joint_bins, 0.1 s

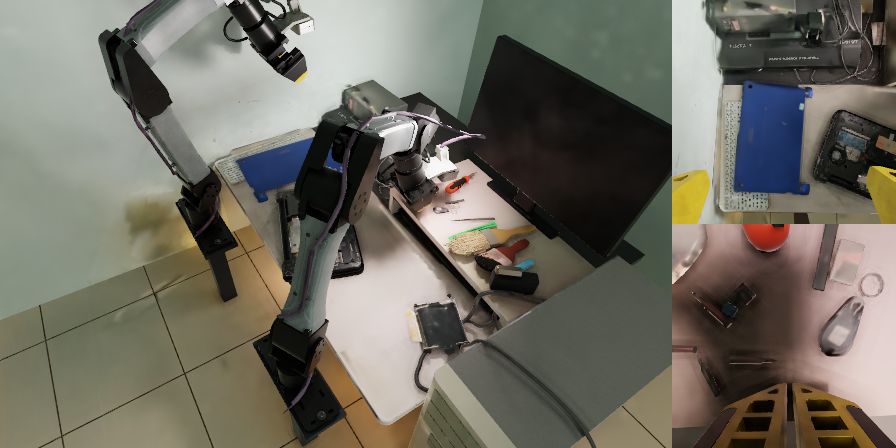R joints 26 115 93 -52 11 31, 411 -62 86, 31 -5 -95, -11 -99 2, 3. L joints 12 77 97 -82 6 10, 280 271 303, 48 -1 -88, 0 -100 1, 94. Camera -123 -568 787, 36 58 -73, 84 -53 -1

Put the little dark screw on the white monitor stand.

128 128 128 128 128 128 7 128 128 128 128 128 128 255
